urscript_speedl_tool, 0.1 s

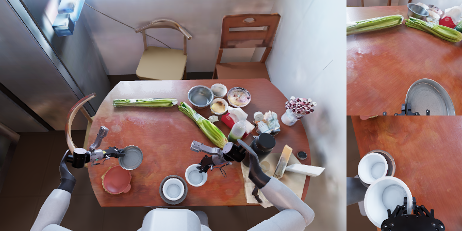R 113 1108 319, -52 85 1, 31 17 93, 11. L -318 1163 426, 60 69 40, 74 -29 -60, 5. Camera 1241, -2 87 49, 100 2 0

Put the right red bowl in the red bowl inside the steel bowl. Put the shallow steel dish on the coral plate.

speedl(in_tool([0.000, 0.000, 0.000, 0.00, 0.00, 0.00]), a=5) # right
rq_move(255) # right
speedl(in_tool([-0.254, 0.072, -0.189, -0.36, -0.28, 0.34]), a=5) # left
rq_move(255) # left
